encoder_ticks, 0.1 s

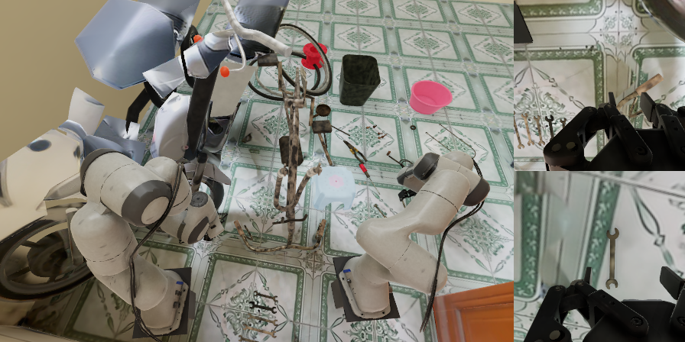R joints -47 71 -1 -89 -3 160 -44, 415 -858 78, -4 -2 -100, 2 100 -2, 87. L joints -35 14 -6 -170 -10 183 74, 235 210 278, -1 0 -100, 96 -27 -1, 39. Camera -167 18 1434, 53 -2 -85, -7 -100 -2
1518,2856,2031,1039,2016,3863,1545,87,1649,2211,1982,116,1929,4133,2891,39

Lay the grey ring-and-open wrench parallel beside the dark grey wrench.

1518,2869,2036,1066,2029,3850,1529,88,1649,2211,1982,116,1929,4133,2891,38
